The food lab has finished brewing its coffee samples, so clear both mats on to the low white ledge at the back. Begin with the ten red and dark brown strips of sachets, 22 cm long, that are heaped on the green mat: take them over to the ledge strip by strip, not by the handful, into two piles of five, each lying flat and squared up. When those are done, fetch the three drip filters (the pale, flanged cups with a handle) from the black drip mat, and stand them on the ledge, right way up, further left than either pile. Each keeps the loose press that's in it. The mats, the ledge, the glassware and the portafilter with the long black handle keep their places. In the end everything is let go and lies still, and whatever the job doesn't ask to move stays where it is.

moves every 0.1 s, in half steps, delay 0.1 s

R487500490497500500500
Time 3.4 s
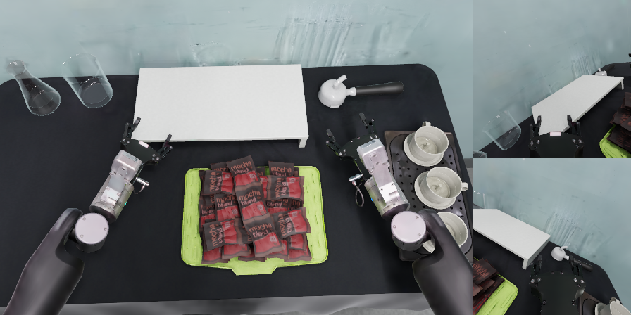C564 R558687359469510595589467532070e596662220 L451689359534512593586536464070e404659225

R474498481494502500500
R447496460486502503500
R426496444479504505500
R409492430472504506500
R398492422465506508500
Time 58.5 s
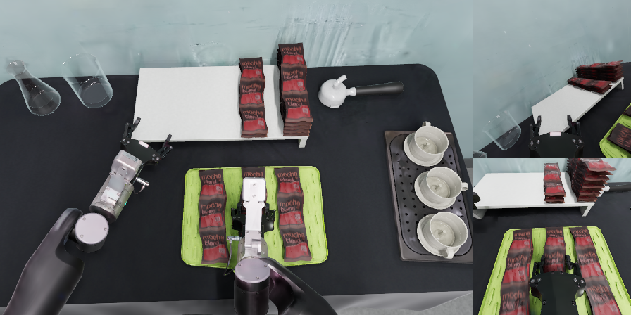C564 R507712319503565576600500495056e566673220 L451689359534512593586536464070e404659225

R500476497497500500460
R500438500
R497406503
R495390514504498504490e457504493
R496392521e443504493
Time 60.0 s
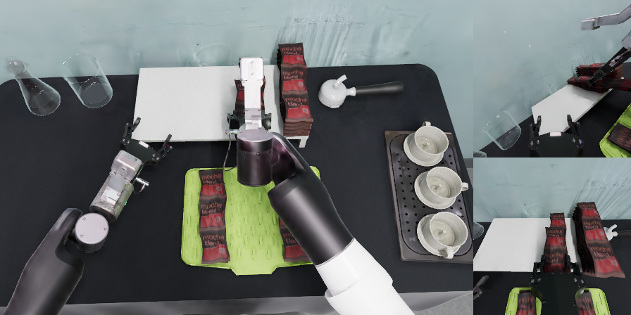C564 R506688373498566575600502501052e553655257 L451689359534512593586536464070e404659225

R514484593503500497460
R507486562501500496460
R501490531501500499460
R499490510
R499496501
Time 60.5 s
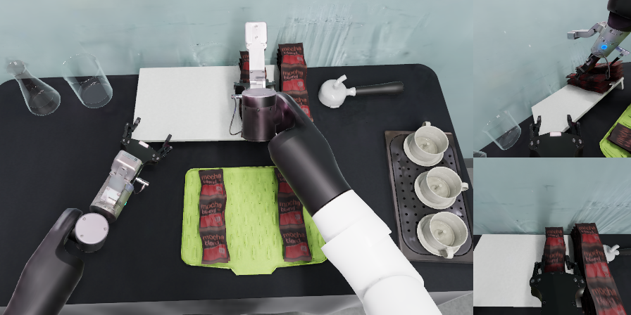C564 R508686386499566575600500501052e549642269 L451689359534512593586536464070e404659225

hold
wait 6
R499510501
R500522503
R501522499
R500512497
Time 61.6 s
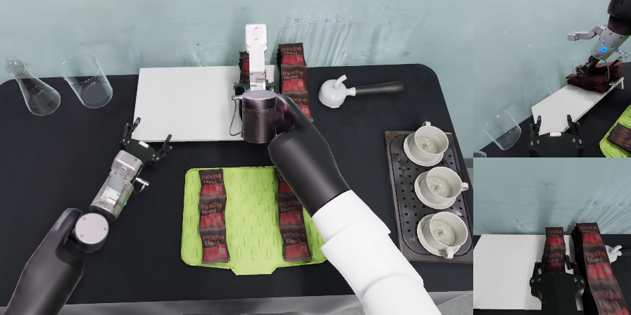C564 R508689387499565576600500501052e550642269 L451689359534512593586536464070e404659225

R499506499500500500515
R499506499500500500515e512490508
R499506499499500499512e512490508
R509500503
R503484503
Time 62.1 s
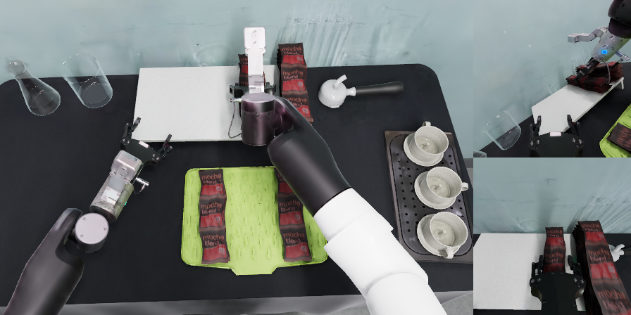C564 R507689387499565576600500501065e551642269 L451689359534512593586536464070e404659225

R500472500
R488460480
R485460461
R485480417
R493496383e557570443
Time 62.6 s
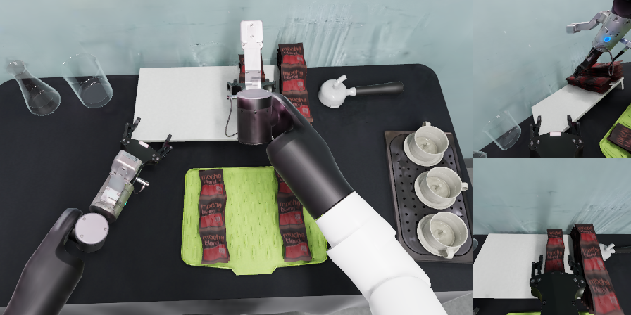C564 R506680379500565576600499500065e555647265 L451689359534512593586536464070e404659225

R502518361497498503505e563576428
R511524358499496501505
R525542361
R539554366
R558568375
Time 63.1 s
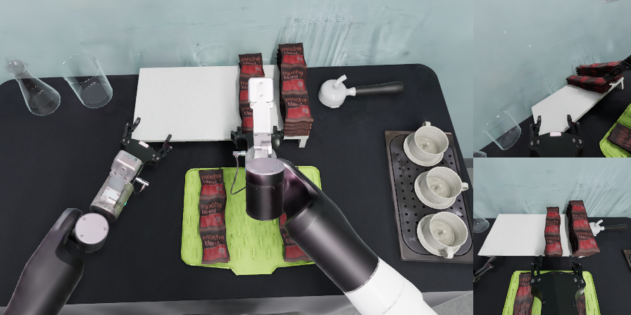C564 R512684346499564576600501501069e570662245 L451689359534512593586536464070e404659225

R566574381e572534381
R566576389e568522382
R561576392493500499500
R546556420
R531540441
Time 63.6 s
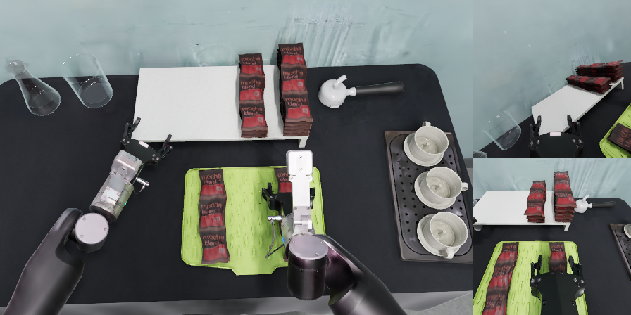C564 R527699322500565576600500501069e585667222 L451689359534512593586536464070e404659225

R511522469
R501514484e501502484
R494506494e494504492
R493506493
R494506494
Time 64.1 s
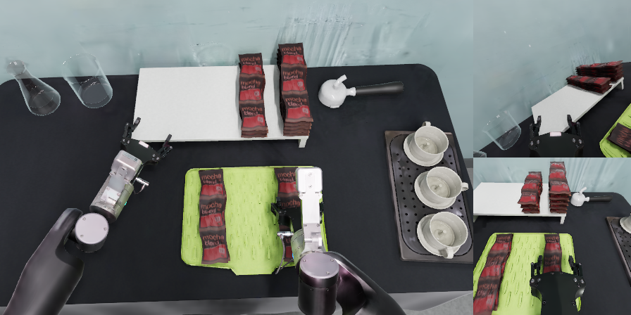C564 R529701319500565576600499501069e589666216 L451689359534512593586536464070e404659225

R494506494
R496504496
R497502497
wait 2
R499522501500496500500
R499542501500492500500
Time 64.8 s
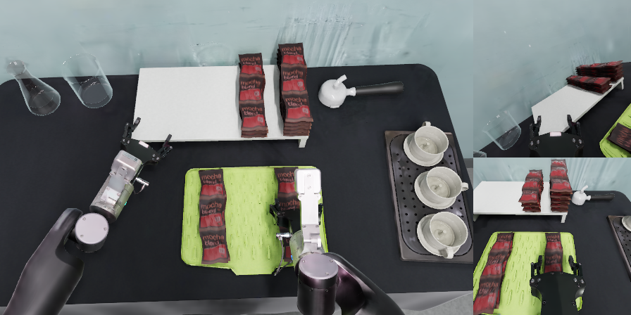C564 R528702318497566575600501503069e589666216 L451689359534512593586536464070e404659225

R506552500
R506548500
R503534497
R503520497
R500508500
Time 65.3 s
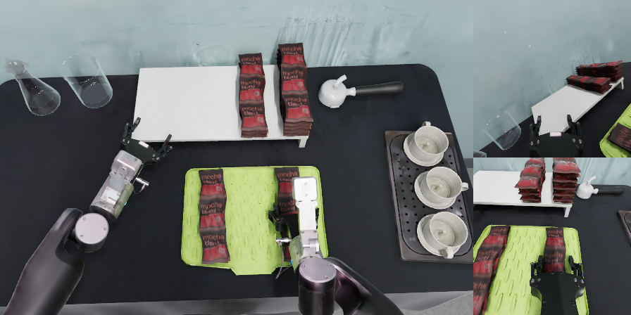C564 R528711318496566575600500505069e590666216 L451689359534512593586536464070e404659225

R500506500
R500504500500500500460
R500504500500500500460
R500504500500500500460
R501504499500500500460
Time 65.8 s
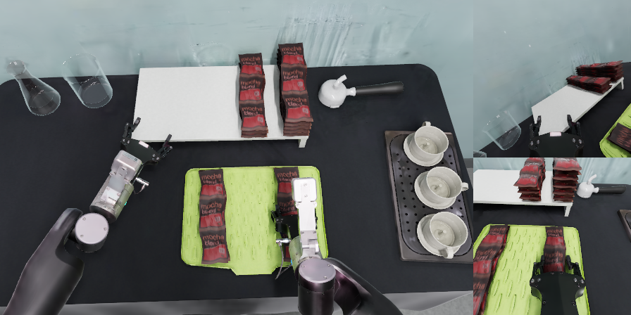C564 R528712318496566575600500505057e590666216 L451689359534512593586536464070e404659225

R501490499500500500460
R500476500500500500460
R483446500
R469422504
R434404509
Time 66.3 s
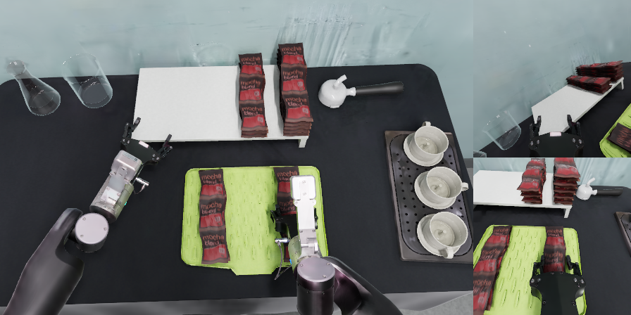C564 R526704317497567574600499505057e585667217 L451689359534512593586536464070e404659225

R414400509503502503490e389538518
R406406521e369534522
R413416533502502507490
R444440568
R463456597503502503490
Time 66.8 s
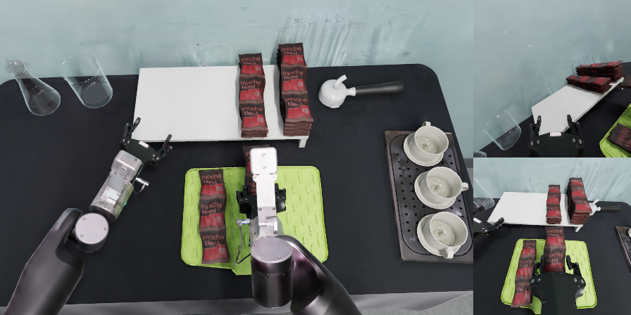C564 R507685324497567575600500505057e564671226 L451689359534512593586536464070e404659225

R489476619e456474587
R496484629501504501490e471464594
R505490634
R505486637
R509486636
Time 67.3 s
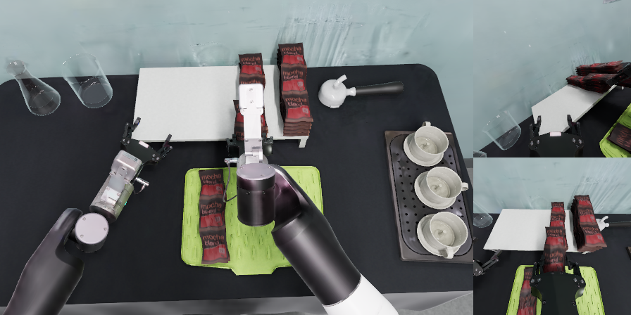C564 R505684355497567574600501503056e556662248 L451689359534512593586536464070e404659225

R513486634503504497490
R514486624
R513486611e489410581
R511488582e494426561
R517484560
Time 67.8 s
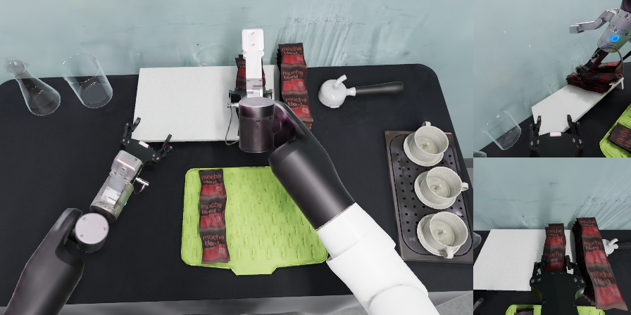C564 R507683383499566575600500501054e552646266 L451689359534512593586536464070e404659225

R505490530
R500492511
R497494503
R499494501
R499494501
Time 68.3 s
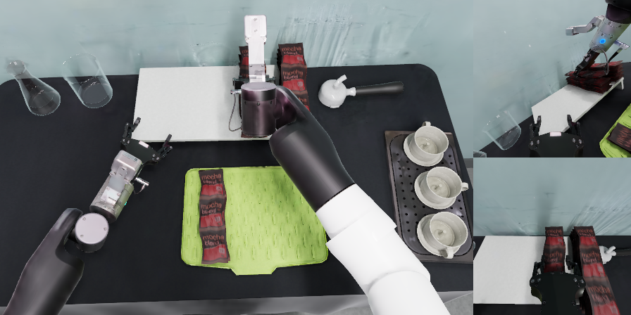C564 R508682387499566575600500501054e551640270 L451689359534512593586536464070e404659225

R499494501
R499496501
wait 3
R501510499
R501524499
R503526497
R506520497
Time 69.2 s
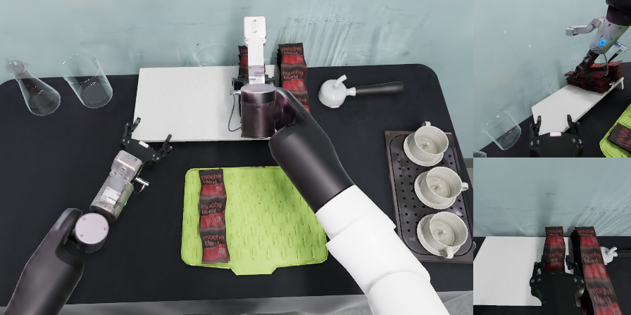C564 R508684387499566575600500501054e551640270 L451689359534512593586536464070e404659225

R503510497499500499514
R503510497499500499513e513492507
R501508499500500500510e513492507
R510504501
R507490498
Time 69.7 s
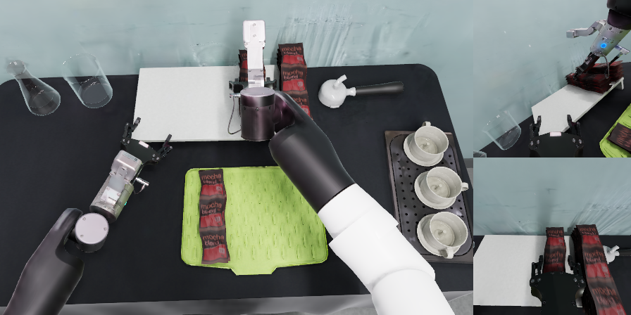C564 R508685387499565576600500501065e553640270 L451689359534512593586536464070e404659225

R503476497
R515452487
R528434477
R558456456 L510504487496498499500
R579482437e591542462 L521508475494494497500
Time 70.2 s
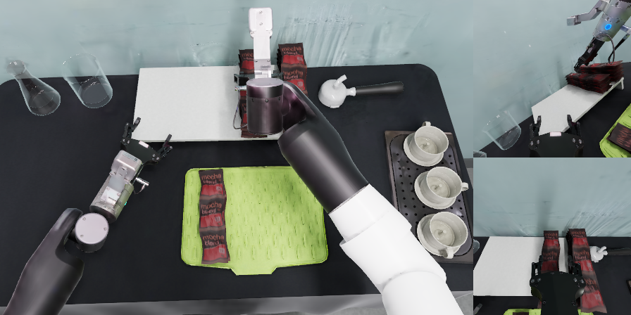C564 R513672381499565576600500502065e561643267 L451689358533513593586536464070e406660223

R600510421497504500463e602550445 L543514449483484492500
R605514415497504500463 L562522426471476487500
R605524412497502500475 L580520410463470481500
R608528412497502500492 L581522406457464478500
R607532411496504499500 L588516404456464477500
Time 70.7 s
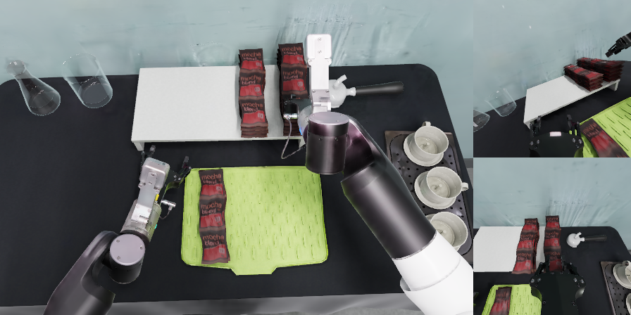C564 R538674362500565576600501499029e584652251 L463695340511537592596519481070e416665213

R607534411496504499500 L588520404454462476500
R604534408496504499500 L583516413463466478500
R607536408496504499500 L580516419468472481500
R602536410 L558514439478482488500
R607536408494504497500 L544508459488492492500e528500491
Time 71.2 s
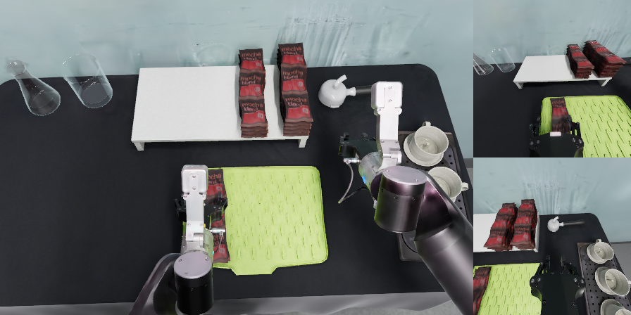C564 R564679341502566575600501496028e607648228 L481700319495564577600501505070e443672204

R607536405494506497500 L518506481496496496500e487502507
R604538405494504497500 L506498497
R604540403493502499500
R605542401491502497500
R606546400491502495500e523400403 Le476502516
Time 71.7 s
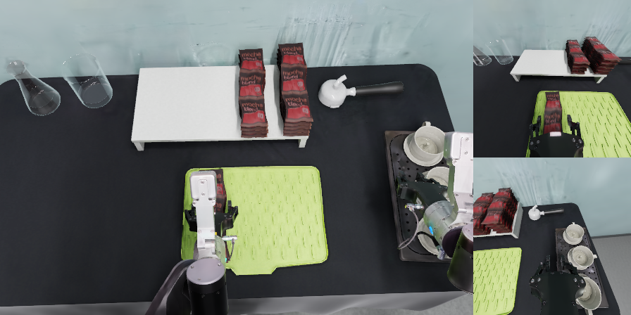C564 R591683321505565576600502491028e623629201 L483701317495566575600500507070e444672203

R603550394490500496500e481476372 Le471502522
R610550387492504500500e460506357 L499496504
R616550387490508502500e451502368
R584540417490510502500
R547524451496506502500 Le479500516
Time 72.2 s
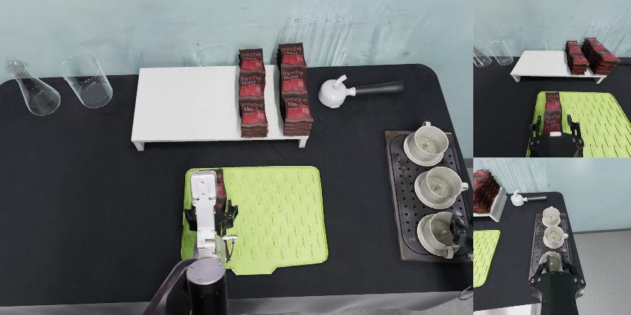C564 R613690301507568573600499491028e620621179 L484701317495565575600500507070e441672205

R518512478 Le479500516
R507512490
R497506497
R497506497
R497506497
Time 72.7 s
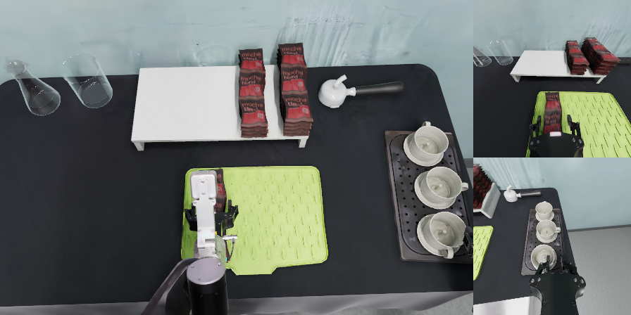C564 R616691298508568573600499490028e618620175 L484701317495565575600500507070e440672207

R497506497
R497506497
R496504499
hold
hold
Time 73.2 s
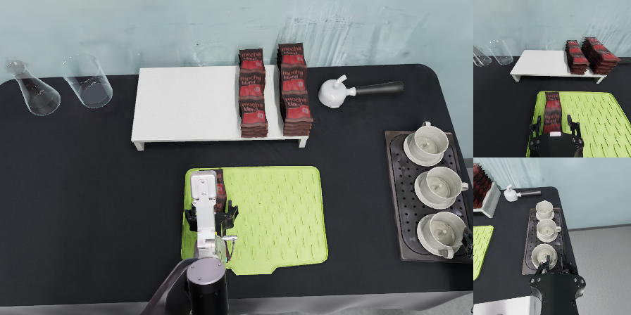C564 R616692298507568573600500490028e618620175 L483701317495566575600500507070e438672207

hold
L500522500504500501500
L501544501510502501500
L501556496506502503500
L498554493
L501534496e486498506
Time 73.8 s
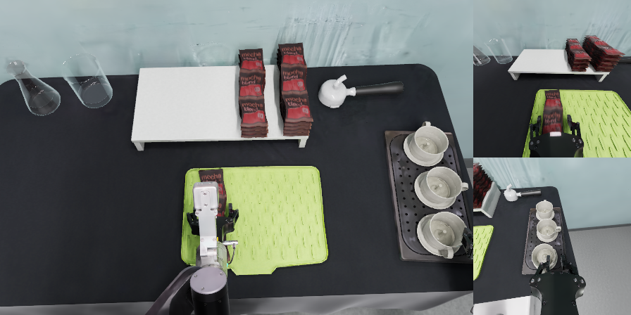C564 R615692298507568573600500490028e618620175 L484710317495562579600500507070e435672207

L500518497e485498507
L499504501
hold
L500502500501500499460
L501504501501500499460
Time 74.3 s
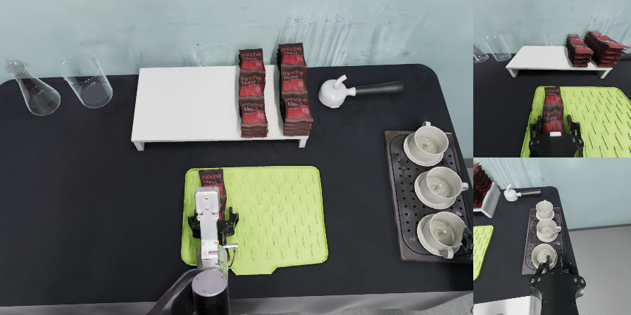C564 R615692298507568573600500490028e618620175 L483712317495561579600500507058e434672208

L501504499500502500460
L501504499499502501460
L501488499499500501460
L501472499500500500460
L509432508
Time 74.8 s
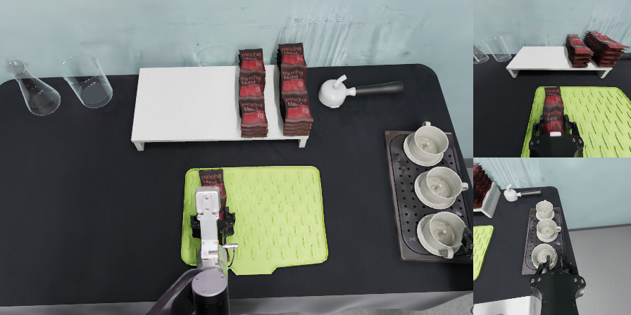C564 R615692298507568573600500490028e618620175 L484710317495562578600501506056e435672209

L512398520
L522370535504500496490
L525362540504502496460
L528384557504502496460
L529412571504500496460
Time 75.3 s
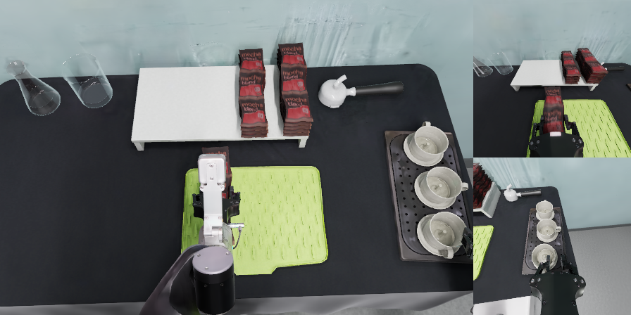C564 R615692298507568573600500490028e618620175 L488684324496562578600501504053e444672218

L532452600
L537476624501502499490e523472621
L537488635e509460633
L532484641
L537486638504502501490
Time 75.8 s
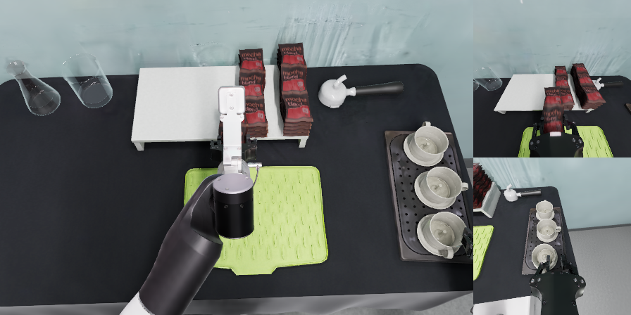C564 R615692298507568573600500490028e618620175 L498680353498563578600500503052e453664244

L539486636e516422617
L533486628e517410610
L530484622
L525484590
L521484559
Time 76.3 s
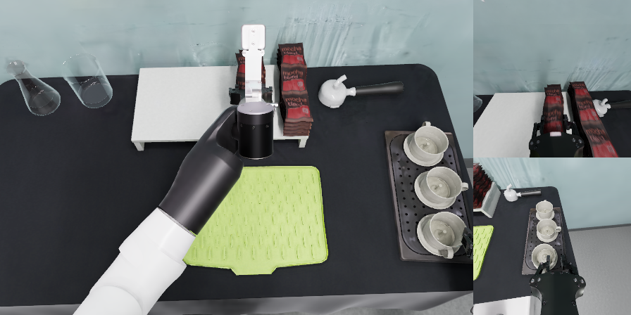C564 R615692298507568573600500490028e618620175 L506679383498562578600500502052e459647267

L512490528e509462525
L504490510
L502492504
L499496504
L500494503
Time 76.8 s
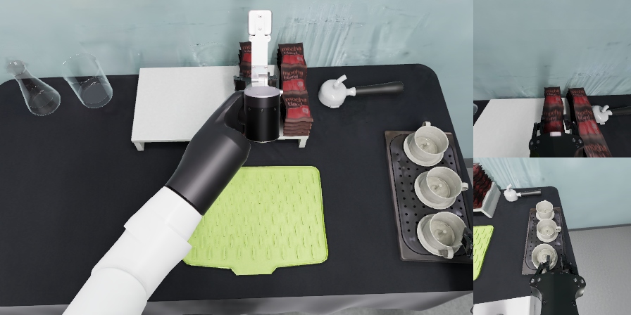C564 R615692298507568573600500490028e618620175 L507679386498562579600501502052e461640271

L503494500
L503496500
hold
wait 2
L499514501
L496526502
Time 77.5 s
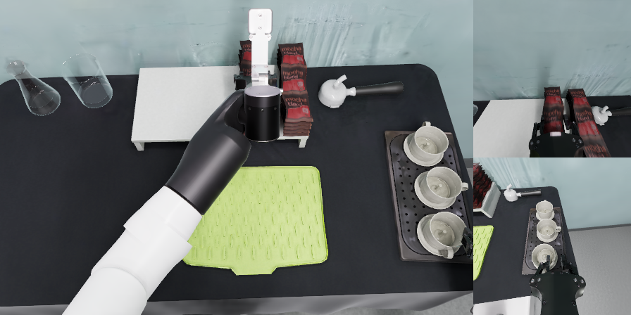C564 R615692298507568573600500490028e618620175 L507678386498561579600500502052e461640272

L497522500
L499512499
L501504499500500500519e488492510
L501504499500500500519e486490512
L494498503502502504516
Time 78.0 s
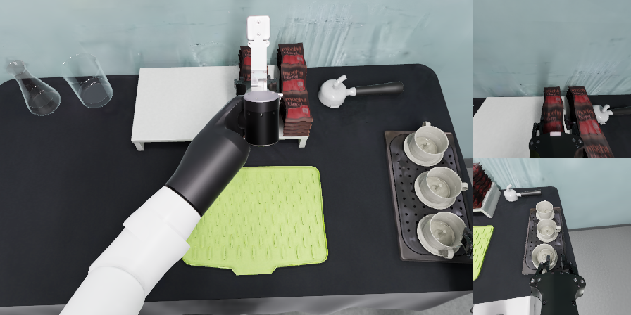C564 R615692298507568573600500490028e618620175 L508682386499562579600499502066e460640272

L496502502
L494488500
L491476497
L460466490500500500460
L430466481500502500460
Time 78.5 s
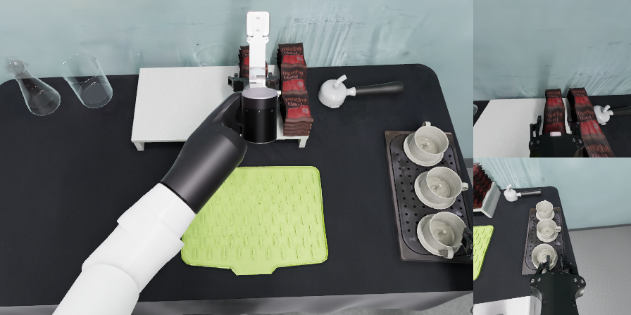C564 R615692298507568573600500490028e618620175 L505677385499562579600500501058e453640272

L393482473497504500471e388532484
L380496466496506499491e375530475
L368502465497506503500
L370506462496508502500
L372508464496510502500
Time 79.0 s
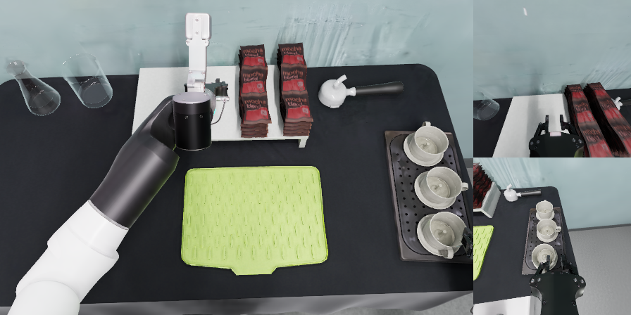C564 R615692298507568573600500490028e618620175 L476675377504564577600500495029e428646265

L369506464496510502500
L370506462493508502500
L367506462494506503500
L379504465496506502500
L386506466496506502500
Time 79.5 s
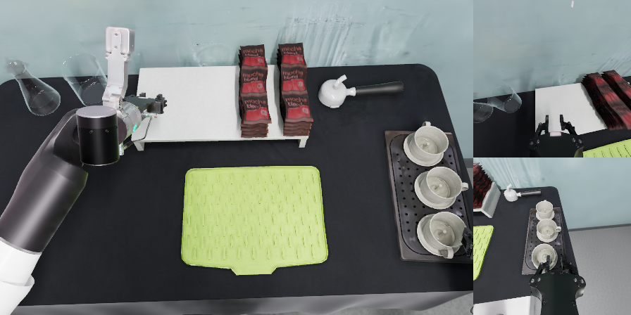C564 R615692298507568573600500490028e618620175 L445676368510567573599499487029e403643253

L419504475
L442504483
L477504489
L490502496
hold
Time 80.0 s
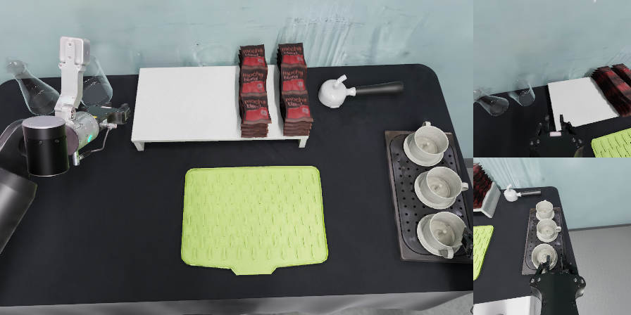C564 R615692298507568573600500490028e619620176 L433676365511568573599500486029e393638246

hold
R502506513
R503514525
R505532527
R505546521
R504544510
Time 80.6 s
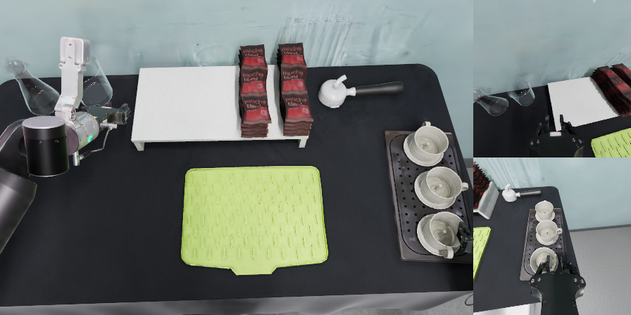C564 R616697302507568573600500490028e621621180 L433676365511568573599500486029e393638246

R504534504
R503522500
R503514500
R503508500
R503504500
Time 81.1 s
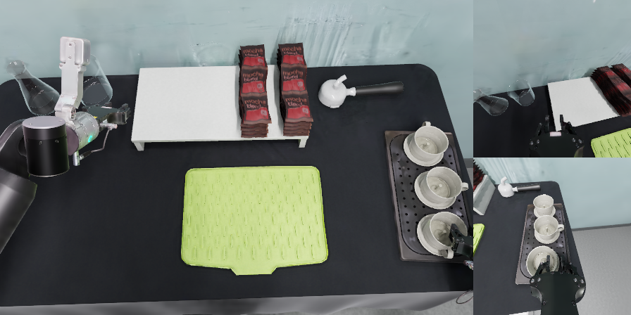C564 R615703303507568573600500491028e622622184 L433676365511568573599500486029e393638246

R504504498500500500472
R506504500500500500472
R504504498499500499484
R501504499
R503504497
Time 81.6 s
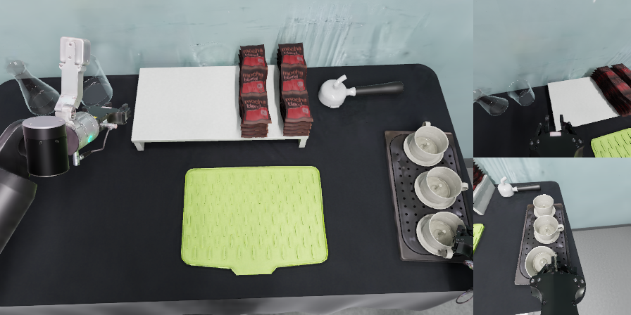C564 R616703303507568573600500491005e622622184 L433676365511568573599500486029e393638246

R503504497
R497490500
R492476500
R455462515
R423454529501498501496
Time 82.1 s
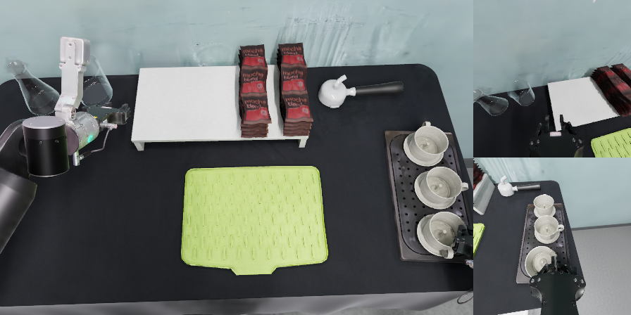C564 R613700303509569572599499489005e623622186 L433676365511568573599500486029e393638246

R387460544503490503496
R371468551504488501496e512524569
R364474553504486501496e501550575
R363470560507486501496
R363470563507486501496
